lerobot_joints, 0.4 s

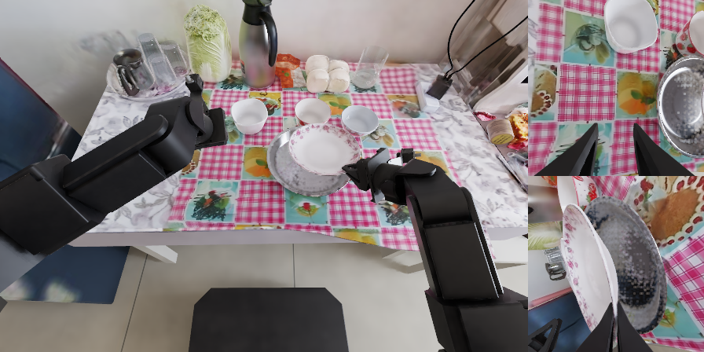R joints -1 15 5 -111 -80 -54 44, 511 -178 116, 60 48 -64, -53 -36 -77, 3. L joints 36 -30 -56 107 58 59 -58, 570 127 163, 47 -23 -85, 0 -97 26, 34. Torso joints 40. Base. Camera 218 25 591, 50 -1 -87, 0 -100 1
{"right_j1.pos": -1.3, "right_j2.pos": 14.8, "right_j3.pos": 5.1, "right_j4.pos": -110.6, "right_j5.pos": -79.5, "right_j6.pos": -54.2, "right_j7.pos": 43.9, "right_grip.pos": 3, "left_j1.pos": 36.4, "left_j2.pos": -30.4, "left_j3.pos": -56.5, "left_j4.pos": 106.8, "left_j5.pos": 58.3, "left_j6.pos": 58.9, "left_j7.pos": -58.0, "left_grip.pos": 34, "t1.pos": 40.0, "forward.pos": 0.0, "left.pos": 0.0, "turn_left.pos": 0.0}

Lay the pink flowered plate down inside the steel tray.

{"right_j1.pos": -1.6, "right_j2.pos": 12.4, "right_j3.pos": 6.9, "right_j4.pos": -106.6, "right_j5.pos": -78.6, "right_j6.pos": -52.0, "right_j7.pos": 41.8, "right_grip.pos": 0, "left_j1.pos": 36.4, "left_j2.pos": -30.4, "left_j3.pos": -56.5, "left_j4.pos": 106.8, "left_j5.pos": 58.2, "left_j6.pos": 58.9, "left_j7.pos": -58.0, "left_grip.pos": 34, "t1.pos": 40.0, "forward.pos": -0.1, "left.pos": 0.0, "turn_left.pos": 0.0}
